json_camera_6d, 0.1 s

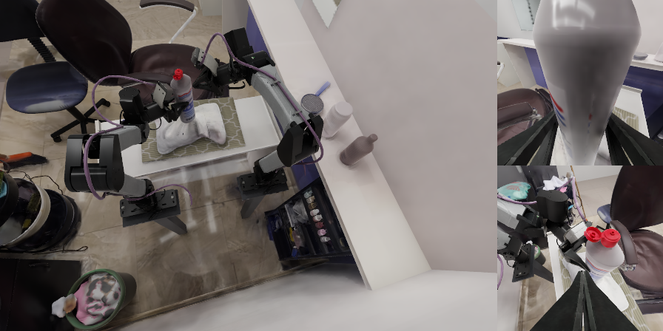R -169 -264 707, -91 14 38, 4 -90 42, 0. L -256 -250 818, 70 -52 49, 68 70 -24, 53. Camera 888, 12 -39 -91
{"right": {"position": [-0.169, -0.264, 0.707], "rotation": [-0.405, -0.404, -0.820, 0.043, -0.905, 0.424], "gripper": 0.000}, "left": {"position": [-0.256, -0.250, 0.818], "rotation": [0.217, -0.494, -0.842, 0.676, 0.698, -0.236], "gripper": 0.053}}

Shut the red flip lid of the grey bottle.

{"right": {"position": [-0.171, -0.266, 0.707], "rotation": [-0.403, -0.402, -0.822, 0.048, -0.906, 0.420], "gripper": 0.000}, "left": {"position": [-0.256, -0.250, 0.818], "rotation": [0.217, -0.494, -0.842, 0.676, 0.699, -0.236], "gripper": 0.013}}
